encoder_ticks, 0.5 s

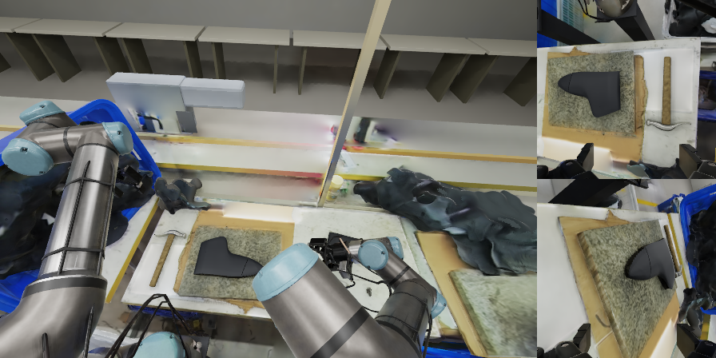R joints 39 -98 135 -85 -52 -44, 345 -184 143, 13 80 -58, 30 53 79, 87. L joints 108 -93 86 -77 -108 19, 400 417 391, 0 -33 -95, 0 95 -33, 87. Camera -47 -42 986, 68 3 -73, 6 -100 2
2495,933,3586,1085,1451,1550,87,3280,989,3027,1174,819,2267,87

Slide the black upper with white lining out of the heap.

2459,927,3569,1058,1432,1651,87,3280,989,3027,1174,819,2267,87
